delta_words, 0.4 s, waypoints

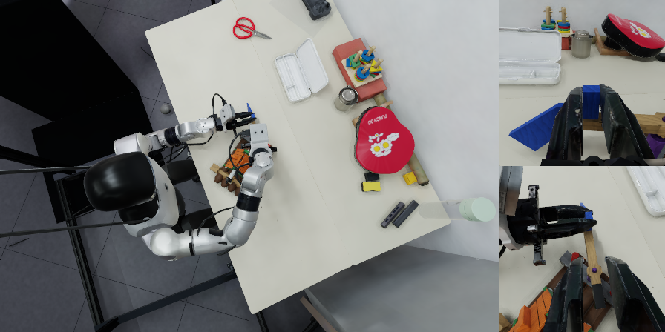R 24 859 264, -10 64 76, 99 0 13, 18. L 11 922 351, 97 2 24, 24 -7 -97, 13. Camera 1040, 0 98 19, 100 0 0

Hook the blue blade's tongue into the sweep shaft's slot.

R right 0 tipaway 0 open 1 L down 2 near 1 tipaway 0 close 13
